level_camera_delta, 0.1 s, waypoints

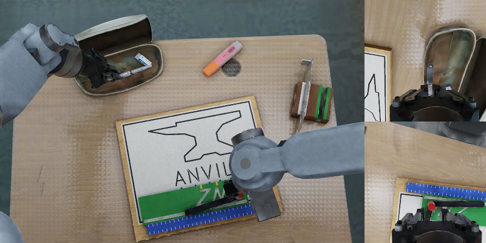R 131 1236 203, 0 100 0, -95 0 -30, 29. L -152 1255 488, 46 87 16, -37 2 93, 10. Camera 1324, 0 96 29, 100 0 0

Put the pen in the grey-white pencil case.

R501500500500499500501 L497507508502506500490
